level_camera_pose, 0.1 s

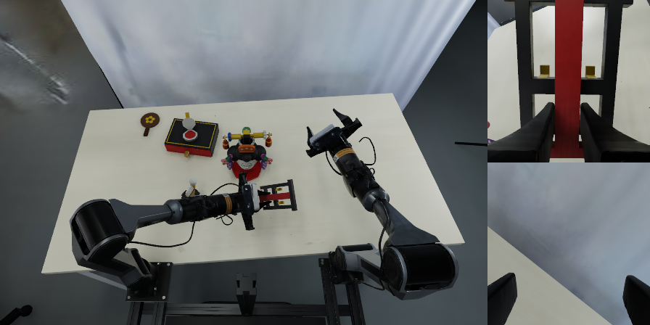R 227 641 535, -23 15 96, 77 -57 27, 82. L 58 766 347, 84 43 33, 13 43 -89, 18. Camera 934, -1 85 53, 100 1 0
R557660384477515596577443527082 L515692337584543533513543411018

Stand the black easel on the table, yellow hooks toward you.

R549655385466508594568433530083 L513682335591528531513552416003
